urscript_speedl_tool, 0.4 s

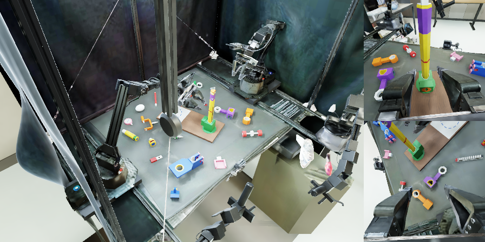R 277 790 1115, -49 75 -45, -30 34 89, 61. L 98 865 974, 83 26 -50, -52 -1 -86, 42. Camera 1017, 0 71 71, 100 0 0

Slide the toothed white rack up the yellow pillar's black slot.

speedl(in_tool([0.000, 0.000, 0.000, 0.00, 0.00, 0.00]), a=5) # right
rq_move(0) # right
speedl(in_tool([0.007, -0.001, 0.058, 0.03, -0.01, 0.01]), a=5) # left
rq_move(81) # left
